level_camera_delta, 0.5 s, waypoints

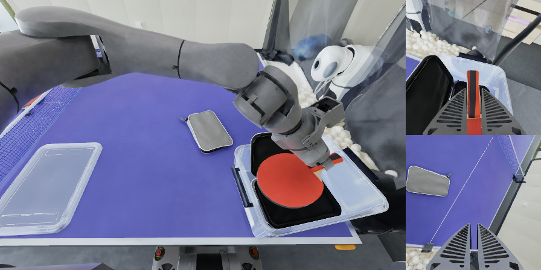R 106 77 617, -22 77 60, -48 -62 62, 14. L 340 399 249, 70 71 6, 29 -21 -93, 30. Base. Head 0 48. Camera 650, 0 75 66, 100 0 0

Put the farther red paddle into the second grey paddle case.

R500500500500500500501 L563597498502515503470 B500500500
